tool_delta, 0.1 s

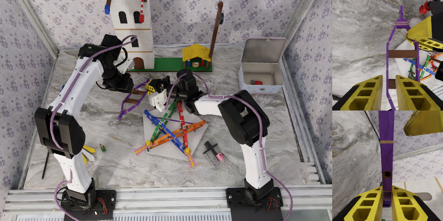R -90 820 562, -93 21 30, -8 -92 38, 9. L -168 767 517, 24 96 13, 94 -19 -29, 17. Camera 953, -2 87 49, 100 2 0

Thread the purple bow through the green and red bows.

R500500500500500500491 L498498493500499501501
